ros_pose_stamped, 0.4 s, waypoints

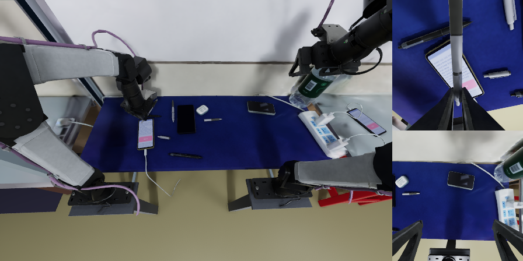R 274 -350 302, 44 2 -90, 3 -100 -1, 90. L 281 200 88, -1 1 -100, -35 -94 0, 10. Camera -87 -1 563, 53 -3 -85, -3 -100 1
right_pose: {position: {x: 0.2744, y: -0.3499, z: 0.3025}, orientation: {x: -0.973, y: -0.011, z: -0.229, w: 0.008}}
right_gripper: {position: 0.0896}
left_pose: {position: {x: 0.2814, y: 0.2005, z: 0.0878}, orientation: {x: -0.984, y: 0.177, z: 0.007, w: 0.003}}
left_gripper: {position: 0.0100}

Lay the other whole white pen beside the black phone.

right_pose: {position: {x: 0.2743, y: -0.3498, z: 0.3026}, orientation: {x: -0.973, y: -0.011, z: -0.229, w: 0.008}}
left_pose: {position: {x: 0.3022, y: 0.1113, z: 0.0628}, orientation: {x: -0.999, y: -0.040, z: 0.007, w: 0.002}}
left_gripper: {position: 0.0000}
